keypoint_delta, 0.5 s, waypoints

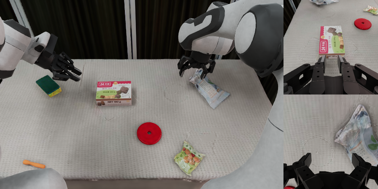R 213 756 721, -16 99 -4, 99 16 0, 85. L -258 692 667, 73 69 0, 0 0 -100, 25. Camera 837, 0 77 63, 100 0 0

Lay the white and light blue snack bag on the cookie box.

R549504513504498453500502527 L498500498500500504500500496
